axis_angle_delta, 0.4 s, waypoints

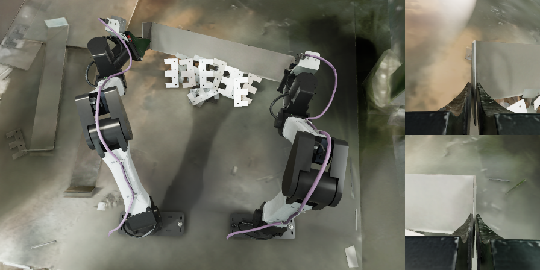R 482 -262 112, 95 -17 -27, -19 -98 -5, 2. L 602 226 109, 86 -50 -8, -45 -84 30, 7. Camera 3 21 890, 31 0 -95, 2 -100 1

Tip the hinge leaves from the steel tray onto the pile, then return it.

right position: 5.3 -0.9 1.4; rotation: -0.28 -0.96 0.08 12.8; gripper: 0.0
left position: 4.7 -0.1 1.5; rotation: 0.03 -0.99 0.16 13.3; gripper: 0.0
